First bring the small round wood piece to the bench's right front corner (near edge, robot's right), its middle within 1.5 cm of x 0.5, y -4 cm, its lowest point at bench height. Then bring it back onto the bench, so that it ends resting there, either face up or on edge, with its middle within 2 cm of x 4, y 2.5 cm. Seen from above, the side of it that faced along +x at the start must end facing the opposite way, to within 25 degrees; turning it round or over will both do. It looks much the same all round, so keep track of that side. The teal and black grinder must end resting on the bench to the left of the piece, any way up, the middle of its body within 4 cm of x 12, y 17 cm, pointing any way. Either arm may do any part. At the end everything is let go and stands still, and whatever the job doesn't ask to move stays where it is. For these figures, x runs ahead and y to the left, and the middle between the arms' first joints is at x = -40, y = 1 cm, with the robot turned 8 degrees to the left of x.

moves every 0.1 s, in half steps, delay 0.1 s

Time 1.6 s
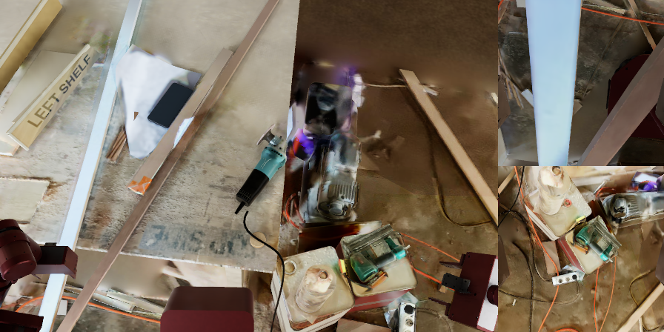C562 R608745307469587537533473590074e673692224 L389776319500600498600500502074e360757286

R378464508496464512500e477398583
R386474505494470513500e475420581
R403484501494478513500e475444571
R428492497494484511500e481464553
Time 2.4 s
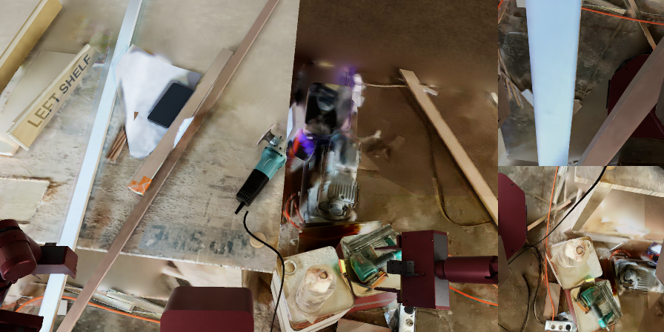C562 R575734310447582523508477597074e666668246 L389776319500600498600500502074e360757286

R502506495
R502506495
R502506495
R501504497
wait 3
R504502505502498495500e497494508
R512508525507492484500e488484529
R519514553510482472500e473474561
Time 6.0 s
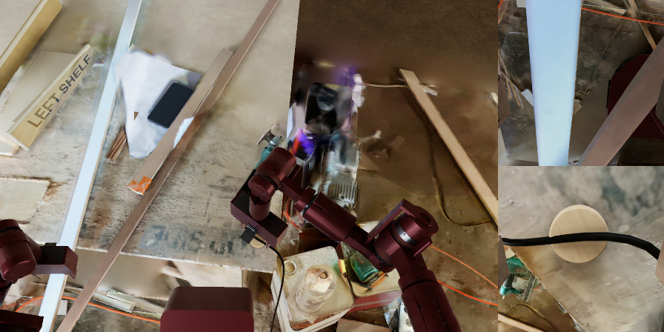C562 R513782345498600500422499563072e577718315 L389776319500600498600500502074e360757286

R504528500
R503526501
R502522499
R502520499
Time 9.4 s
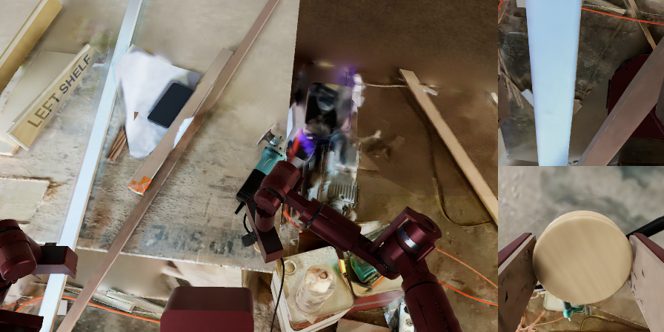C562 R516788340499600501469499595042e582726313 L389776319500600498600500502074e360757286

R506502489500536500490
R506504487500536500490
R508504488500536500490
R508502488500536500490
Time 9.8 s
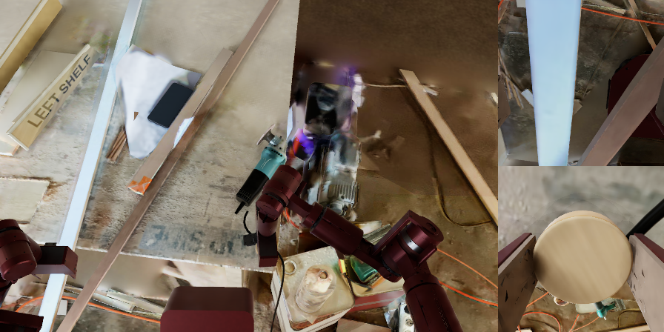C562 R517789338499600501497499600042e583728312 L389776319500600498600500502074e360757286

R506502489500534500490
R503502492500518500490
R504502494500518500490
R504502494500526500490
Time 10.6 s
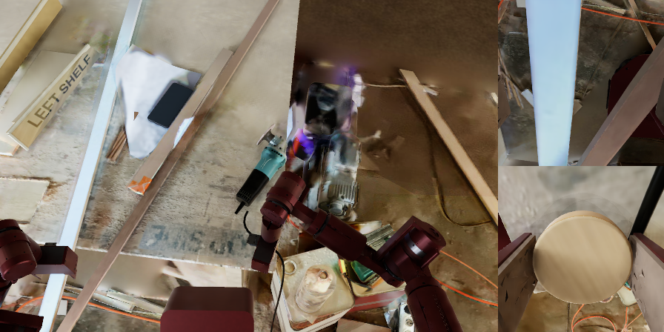C562 R519790335499600501534499594042e585732311 L389776319500600498600500502074e360757286

R503504497500528500490
R501506497500534500490
R499504498500520500490
R500504500500516500490
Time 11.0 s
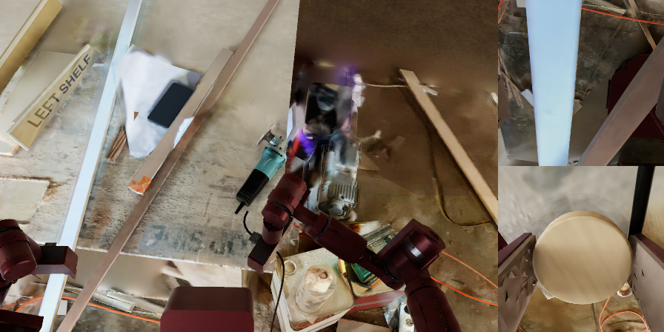C562 R519790334499600502555499584042e585735310 L389776319500600498600500502074e360757286

R500504500500524500490
R500504500500522500490
R500504500500522500490
R500504500500526500490
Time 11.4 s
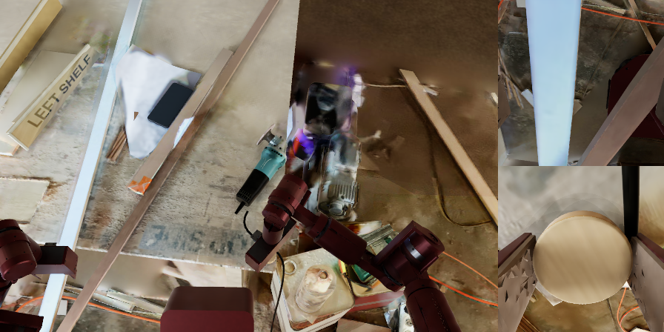C562 R520791335499600502567499574042e585736309 L389776319500600498600500502074e360757286

R500504500500522500490
R500506500500520500490
R499506498500520500490
R499504498500520500490
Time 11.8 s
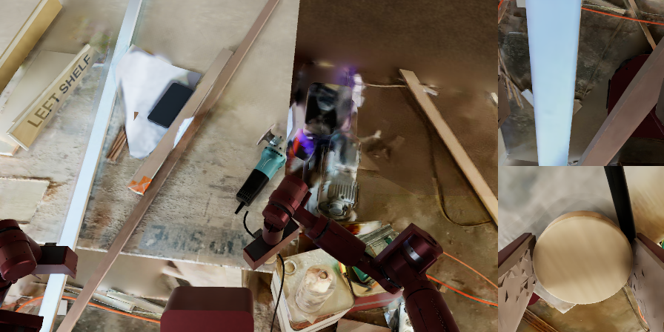C562 R520792335499600502579499561042e585738308 L389776319500600498600500502074e360757286

R500502500500512500490
R500504500
R500504500500502500490
R500504500
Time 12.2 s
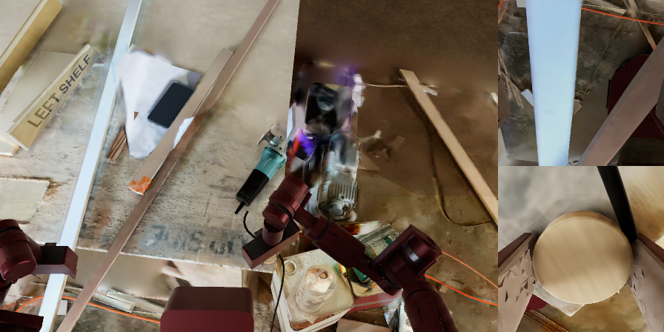C562 R520793335499600502583500555042e584739308 L389776319500600498600500502074e360757286

hold
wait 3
R496492502500508500490
R495482504500514500490
R491478506500522500490
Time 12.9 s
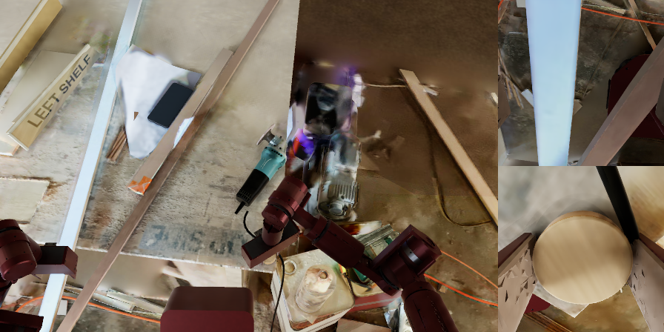C562 R519792335499600502586500552042e584739308 L389776319500600498600500502074e360757286

R489474509500528500490
R483484511500532500490
R480496515500536500490
R480500515500536500490
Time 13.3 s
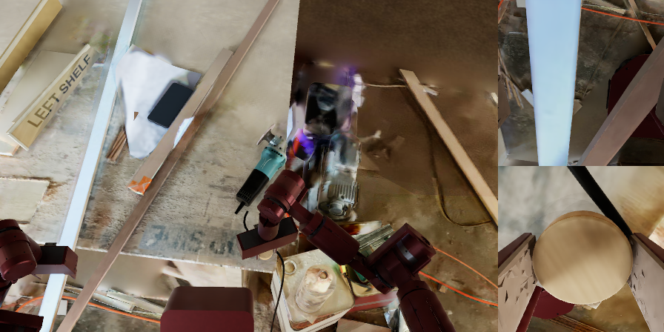C562 R517789337500600502594500534042e580737308 L389776319500600498600500502074e360757286

R480500515500536500490
R479500513500536500490
R479500513500536500490
R480502515500536500490
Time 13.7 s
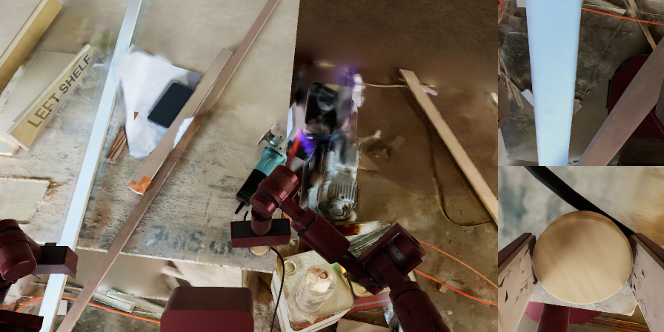C562 R513788340501600501600499503042e574736308 L389776319500600498600500502074e360757286

R480502515500536500490
R479500513500536500490
R479500513500536500490
R480500515500536500490
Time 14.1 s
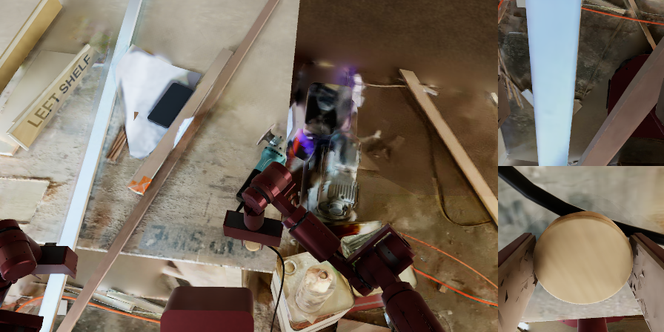C562 R509789343501600501597499475042e568735307 L389776319500600498600500502074e360757286

R480500515500536500490
R484506509501534502490
R490510506501534502490e494494500
R495516504500532500490e498496501
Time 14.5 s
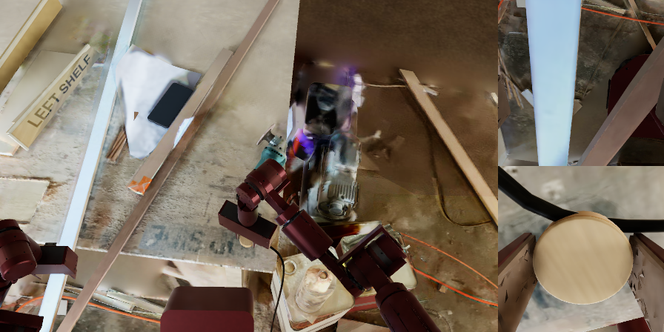C562 R506790346500600501587500450042e564734306 L389776319500600498600500502074e360757286

R498516501500526500490
R500512500500514500490
R500508500
R500504500500502500518
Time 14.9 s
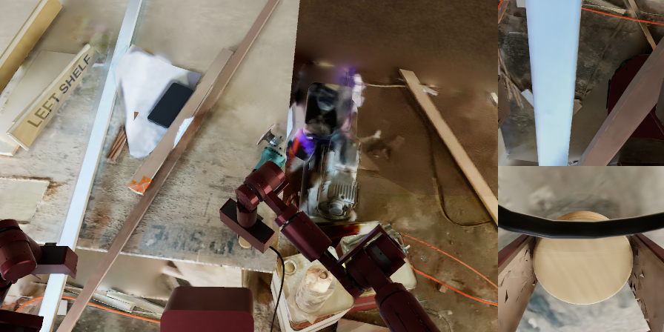C562 R506792346501600501578500437042e564735306 L389776319500600498600500502074e360757286

R500502500500500500518
R500500500500500500511
hold
hold
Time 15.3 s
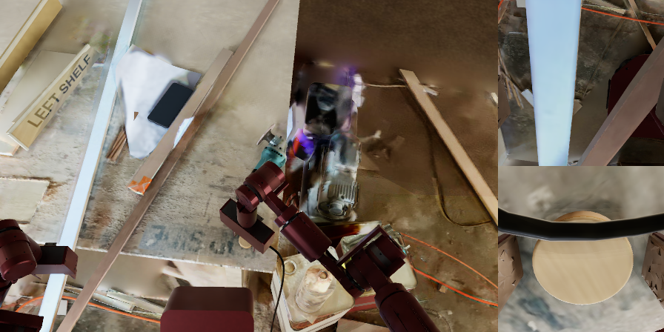C562 R506793346500600501578500437060e563735306 L389776319500600498600500502074e360757286

hold
hold
R500470500500500500511
R500438500500500500511
R503416518500500500507
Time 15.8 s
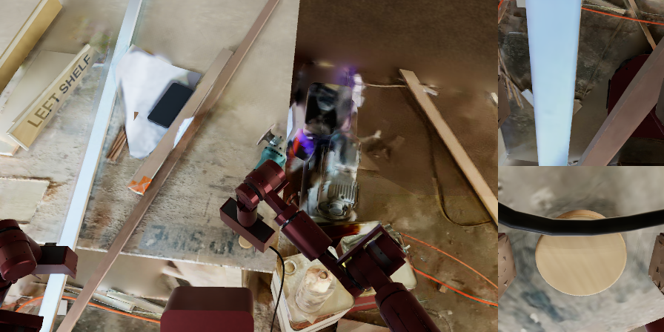C562 R506789346501600501577500437068e563733306 L389776319500600498600500502074e360757286

R507406534
R508410540
R508418540e495420519
R505454522e501450513
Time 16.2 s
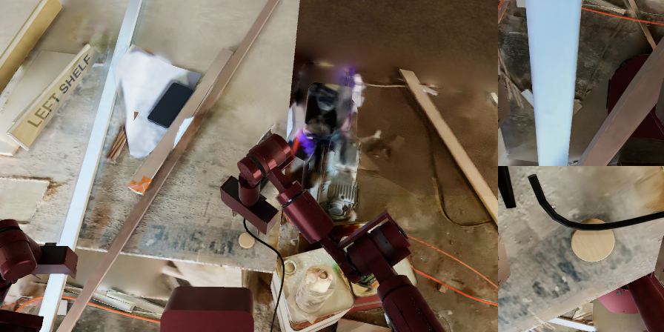C562 R507771353501600500577500436073e561721310 L389776319500600498600500502074e360757286

R500484506
hold
hold
hold
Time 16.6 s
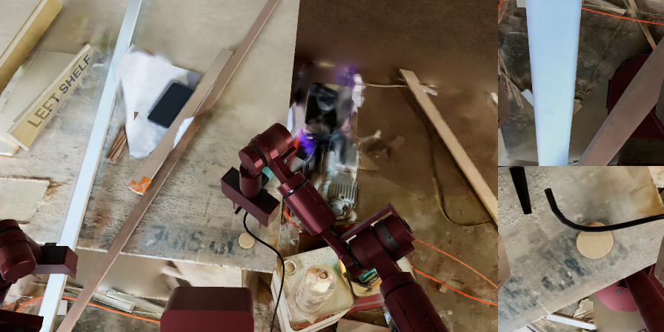C562 R508767354501600501577500437073e562715312 L389776319500600498600500502074e360757286

R509506522509500501500e510504503
R528514579530502499500e531514507
R550516635550502497500e549520510
R562506652561498495500e563524511
R558496632555494493500e561522507
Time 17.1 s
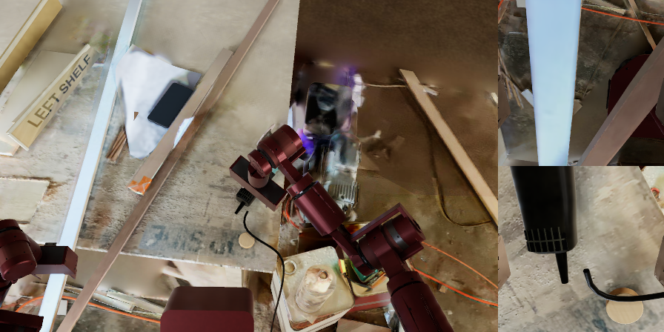C562 R514768374502596527577516439073e568718313 L389776319500600498600500502074e360757286

R538492584536494494500e540514503
R518496534514498497500e518506501
R505500507
hold
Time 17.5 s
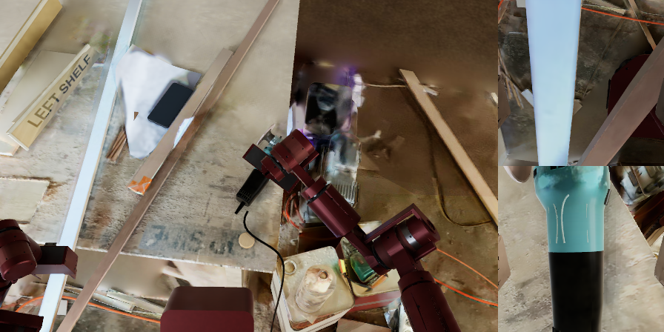C562 R521767389504588547579526445073e575721314 L389776319500600498600500502074e360757286

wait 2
R494510500
R486520503
R490516502
R492516501
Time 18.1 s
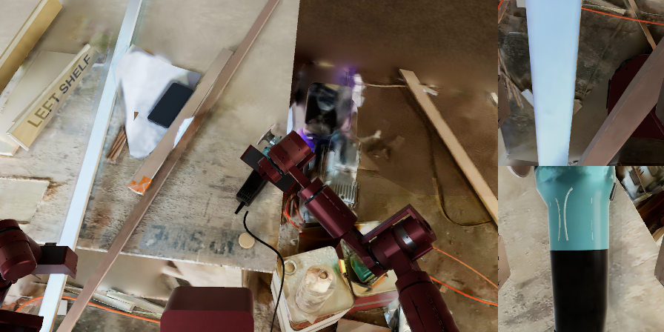C562 R520769390504588547579526445073e574721313 L389776319500600498600500502074e360757286

R491522504
R488524507500502500500
R490524506
R495524509
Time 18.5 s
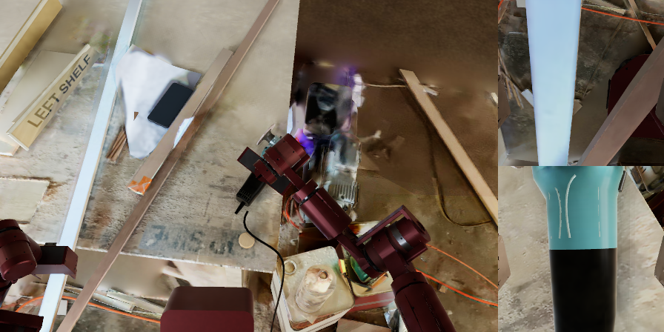C562 R518774391504588547579526445073e571722313 L389776319500600498600500502074e360757286

R498524512
R501526513
R499520509
R499520509
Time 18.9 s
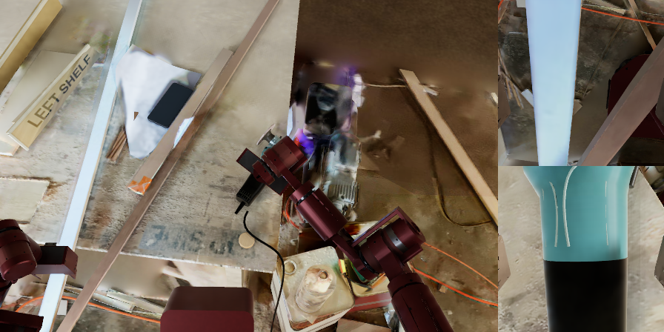C562 R517779393505588547579526444073e569723312 L389776319500600498600500502074e360757286

R501522513
R501526513
R500516506
R500514506
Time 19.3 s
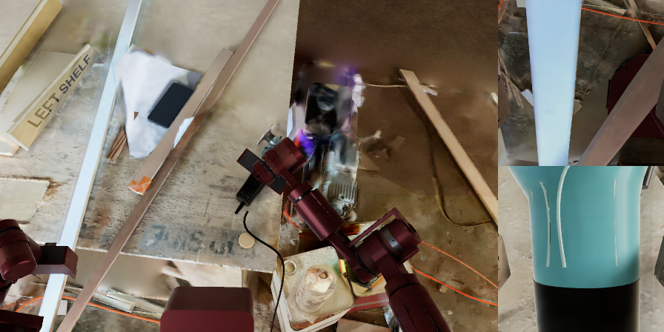C562 R518783395505588547579526444073e567723311 L389776319500600498600500502074e360757286

R500520511
R501518508
R500510506
R499506503500500500460
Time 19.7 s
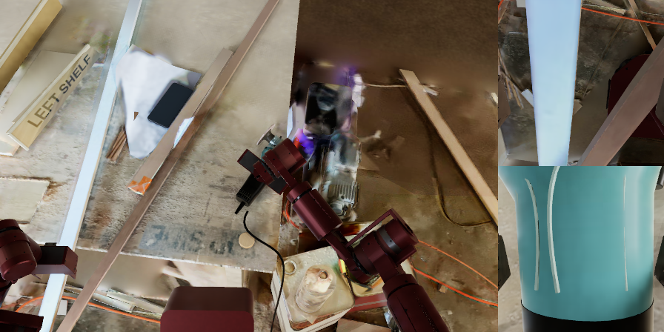C562 R518787397505588547579526444073e566723311 L389776319500600498600500502074e360757286

R498502501500500500460
R500500500500500500460
R500500500501500502460
R500500500501500502460
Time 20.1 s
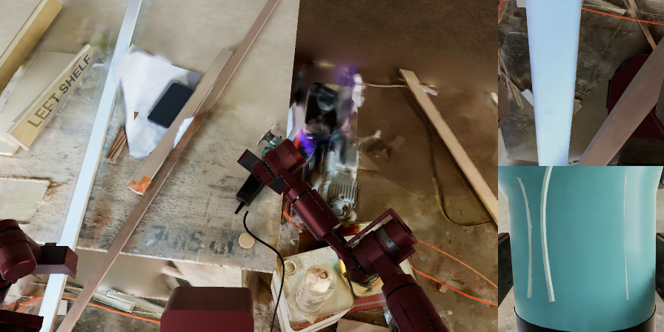C562 R518787397505588547579526444063e565723311 L389776319500600498600500502074e360757286

R500488500
R498474501
R498460501
R499446503
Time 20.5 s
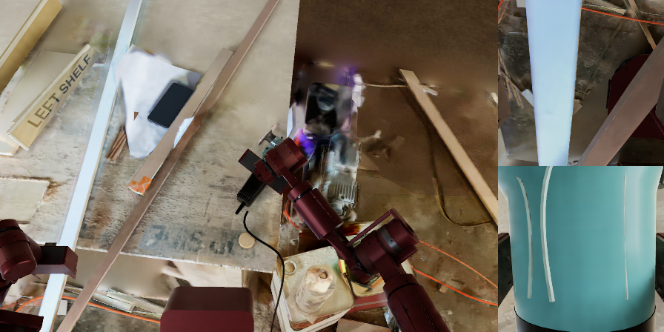C562 R518785396505589546579525444063e566722311 L389776319500600498600500502074e360757286

R499452503
R499464503
R498480501
R500492500
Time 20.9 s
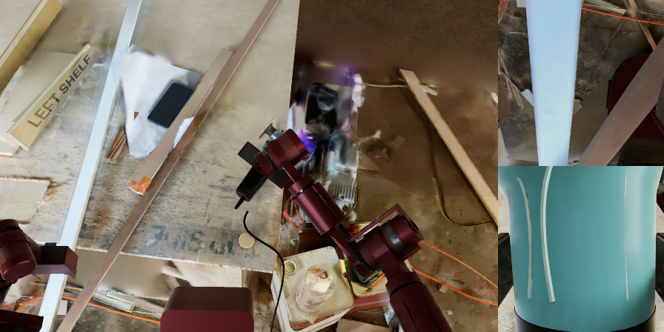C562 R518777397505588546579525444063e567719312 L389776319500600498600500502074e360757286

hold
hold
R499496503
R499496503
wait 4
R479502491499492498490e493502499
R430508466499468498490e484510492
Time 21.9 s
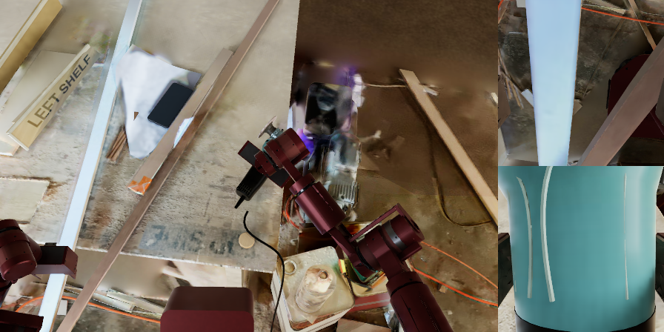C562 R518776396504588547579525445063e566719312 L389776319500600498600500502074e360757286

R373510433497442499490e477522486
R342512402498428501490e466528481
R338506389499426503490e468528479
R366502395501436502490e471522482
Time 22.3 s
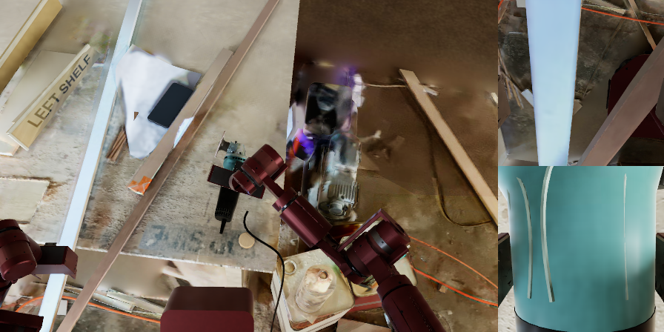C562 R491778381485589544596524484063e562723310 L389776319500600498600500502074e360757286

R415500429501460502490e482514488
R468500470501486502490e493506494
R493500494
hold
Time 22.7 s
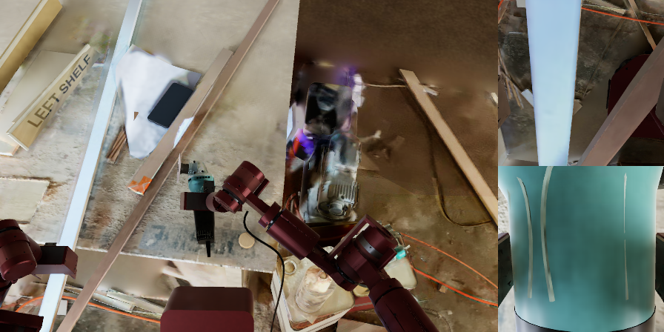C562 R476778369474588539596525508063e558725307 L389776319500600498600500502074e360757286

hold
hold
hold
R499506498
R499514498
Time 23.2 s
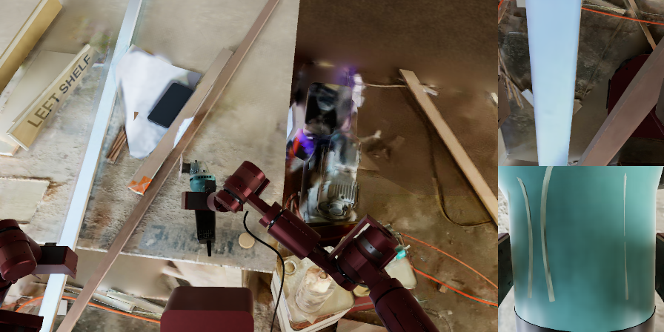C562 R476778369474588539597525507063e558726307 L389776319500600498600500502074e360757286

R500516500
R501514502
R500512500
R500510500
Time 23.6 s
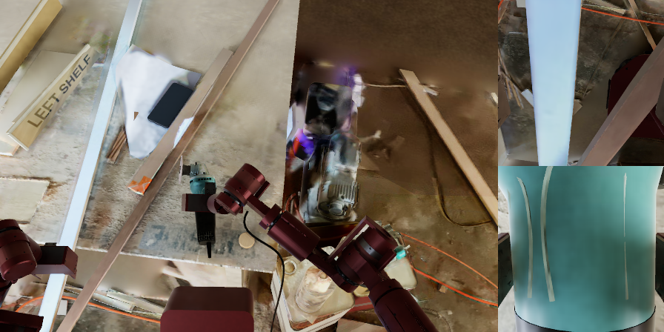C562 R476781369474588539596525507063e558727307 L389776319500600498600500502074e360757286

R500508500
R500508500
R500508500
R500508500e502492504
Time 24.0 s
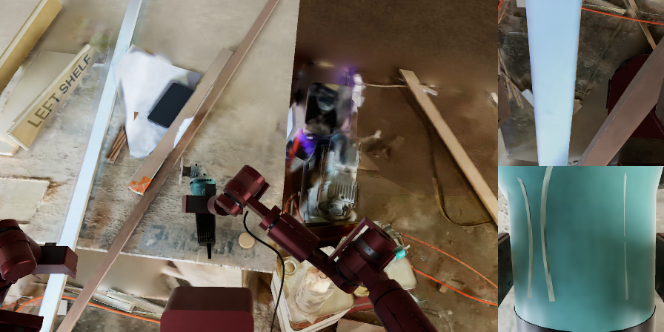C562 R476783369474588539596525507063e558728307 L389776319500600498600500502074e360757286

R500506500e503492503
R501504502
R501506502
R500506500
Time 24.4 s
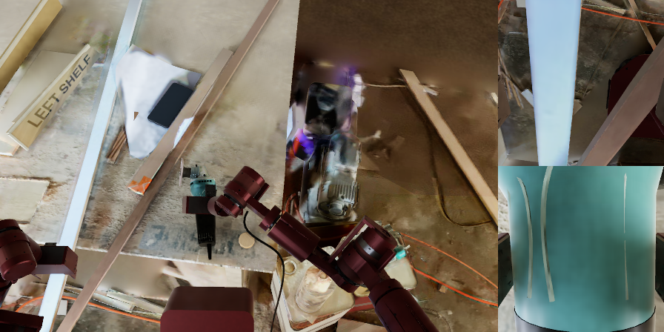C562 R476784369474588539596525507063e559727307 L389776319500600498600500502074e360757286

R500504500
R500502500
R500504500
R500506500
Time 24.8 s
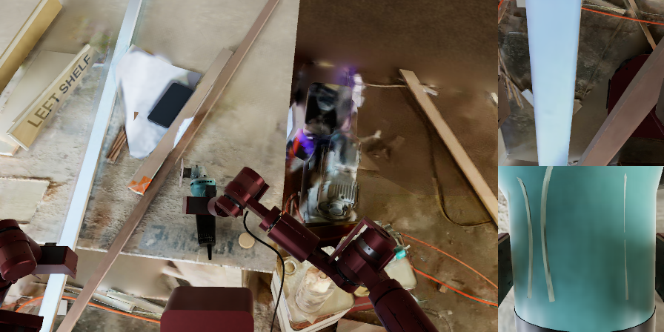C562 R476785369474588539596525507063e559728307 L389776319500600498600500502074e360757286

R500506500
R500504500
R500504500
R500504500
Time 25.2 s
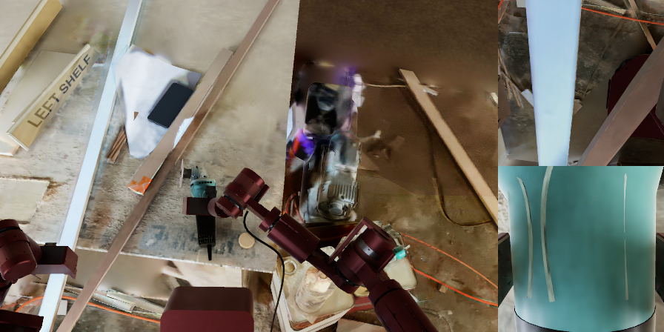C562 R476786369474588539596525507063e559728306 L389776319500600498600500502074e360757286

R500506500
hold
hold
hold
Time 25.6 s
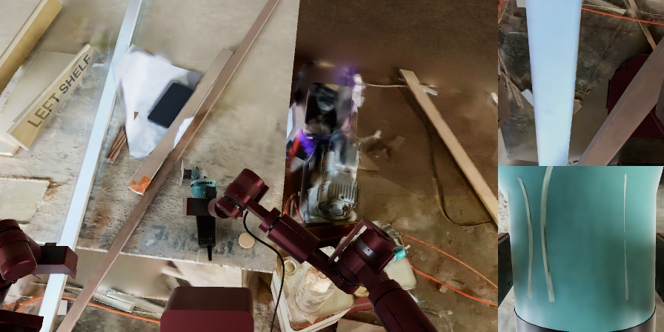C562 R476787369474588539596525507063e559728306 L389776319500600498600500502074e360757286

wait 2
R500500500500500500514
R500500500500500500511
R500498500500500500507
R504502498
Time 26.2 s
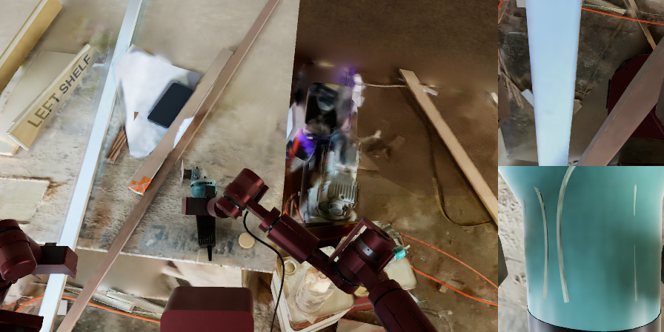C562 R475786369473588540596526508075e559728306 L389776319500600498600500502074e360757286

hold
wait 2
R504490494
R506478489
R514452481
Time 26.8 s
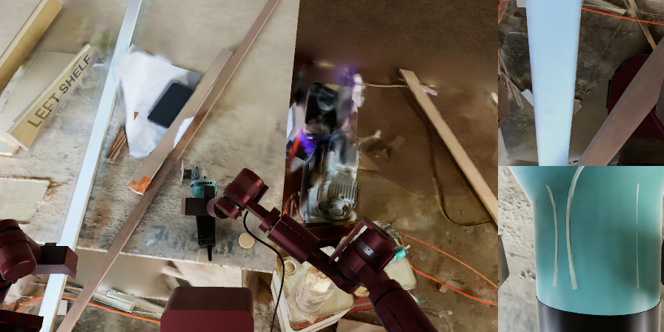C562 R475784368473588540596526508074e560728307 L389776319500600498600500502074e360757286

R521434472
R528420467
R531414464
R523430471
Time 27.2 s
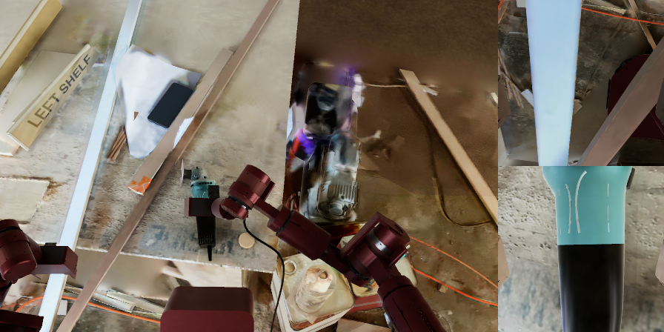C562 R480770362473588540596526508074e565725310 L389776319500600498600500502074e360757286

R516448481
R509474490
R503492497e507488506
Re506490504
